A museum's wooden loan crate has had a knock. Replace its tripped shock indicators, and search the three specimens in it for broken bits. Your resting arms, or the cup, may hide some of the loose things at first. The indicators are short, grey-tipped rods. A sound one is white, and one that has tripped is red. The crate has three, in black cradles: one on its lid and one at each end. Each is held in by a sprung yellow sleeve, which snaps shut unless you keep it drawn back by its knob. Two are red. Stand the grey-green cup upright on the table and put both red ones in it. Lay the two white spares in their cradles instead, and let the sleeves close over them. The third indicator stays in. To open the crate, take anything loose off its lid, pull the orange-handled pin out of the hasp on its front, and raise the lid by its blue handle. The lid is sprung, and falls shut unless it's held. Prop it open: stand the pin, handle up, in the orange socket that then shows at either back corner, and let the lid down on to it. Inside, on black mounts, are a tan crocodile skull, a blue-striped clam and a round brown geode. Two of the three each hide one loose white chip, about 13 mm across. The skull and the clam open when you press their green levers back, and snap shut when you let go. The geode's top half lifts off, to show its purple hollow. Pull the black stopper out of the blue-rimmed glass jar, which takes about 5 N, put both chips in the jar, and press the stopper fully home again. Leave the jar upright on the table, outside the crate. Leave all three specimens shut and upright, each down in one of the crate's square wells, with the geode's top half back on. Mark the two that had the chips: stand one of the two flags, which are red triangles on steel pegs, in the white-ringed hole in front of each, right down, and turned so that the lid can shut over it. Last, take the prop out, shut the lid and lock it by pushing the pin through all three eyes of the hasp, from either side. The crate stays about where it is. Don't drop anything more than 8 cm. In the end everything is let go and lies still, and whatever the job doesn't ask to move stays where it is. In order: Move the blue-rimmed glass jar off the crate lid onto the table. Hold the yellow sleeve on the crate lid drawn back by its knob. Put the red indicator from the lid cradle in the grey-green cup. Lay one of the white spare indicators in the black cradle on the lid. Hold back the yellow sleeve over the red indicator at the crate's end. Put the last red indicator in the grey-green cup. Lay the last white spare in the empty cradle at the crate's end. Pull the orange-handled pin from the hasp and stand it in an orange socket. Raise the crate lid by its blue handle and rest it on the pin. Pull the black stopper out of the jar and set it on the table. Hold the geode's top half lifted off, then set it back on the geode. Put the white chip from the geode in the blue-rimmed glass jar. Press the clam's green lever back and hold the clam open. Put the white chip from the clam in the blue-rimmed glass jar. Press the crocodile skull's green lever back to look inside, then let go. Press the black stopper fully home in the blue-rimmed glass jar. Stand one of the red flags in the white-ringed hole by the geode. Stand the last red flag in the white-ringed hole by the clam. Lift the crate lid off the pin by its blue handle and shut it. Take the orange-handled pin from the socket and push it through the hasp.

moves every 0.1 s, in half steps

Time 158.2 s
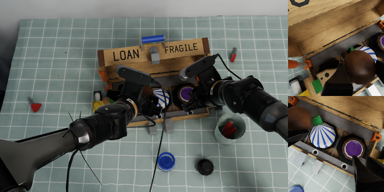C568 R530692328473588540583500556015 L495692328527577558592497461058

R499494504
R499496504
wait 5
R514484472
R530470443500500498500
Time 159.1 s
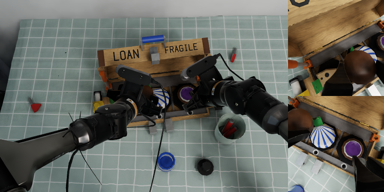C568 R531690327473587542583499556015 L495692328527577558592497461058

R497484407492484501500
R460506384480468503500
R428526373474454504500
R415530366471448506500
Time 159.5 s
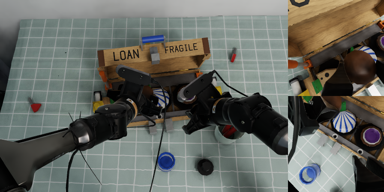C568 R525689310464588531573506568015 L495692328527577558592497461058

R414526364473448508500
R418522360473446510500
R434530374475454510500
R448540390479460509500
